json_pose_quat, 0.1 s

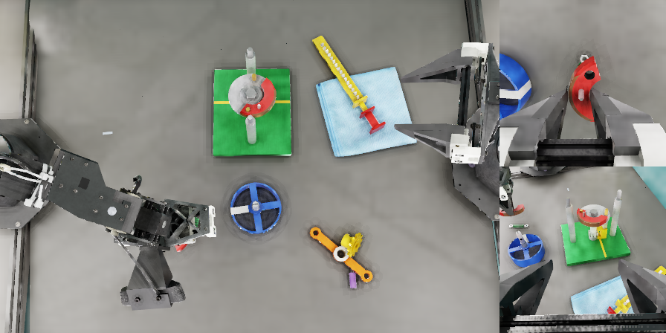R 48 -220 227, 17 92 -36, 98 -19 -1, 62. L -111 118 62, -5 -18 -98, -8 98 -17, 20. Camera -152 -14 805, 20 2 -98, -1 -100 -3
{"right": {"position": [0.048, -0.220, 0.227], "rotation": [0.363, -0.635, -0.525, -0.435], "gripper": 0.062}, "left": {"position": [-0.111, 0.118, 0.062], "rotation": [0.030, 0.037, -0.995, 0.089], "gripper": 0.020}}

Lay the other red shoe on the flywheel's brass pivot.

{"left": {"position": [-0.112, 0.114, 0.066], "rotation": [0.033, 0.037, -0.994, 0.095], "gripper": 0.000}}
